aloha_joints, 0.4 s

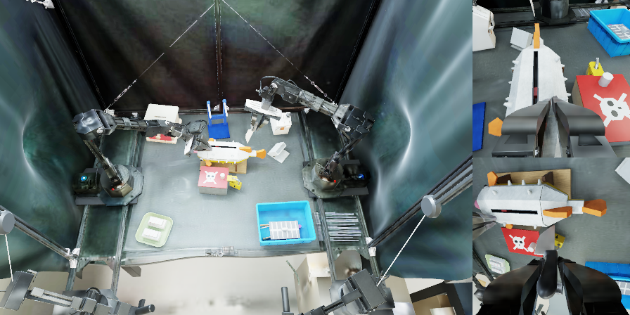R joints -34 -10 8 21 82 64, 119 -138 264, -20 32 -93, -19 -94 -29, 13. L joints 30 -2 42 -90 32 114, 109 55 135, -15 -83 -53, -98 18 1, 0. Camera -690 -14 1340, 53 -3 -85, -4 -100 1
[0.523, -0.039, 0.738, -1.565, 0.559, 1.983, 0.00, -0.600, -0.178, 0.141, 0.373, 1.433, 1.123, 0.21]

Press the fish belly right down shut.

[0.529, -0.005, 0.749, -1.620, 0.561, 2.052, 0.00, -0.600, -0.178, 0.141, 0.373, 1.433, 1.123, 0.00]
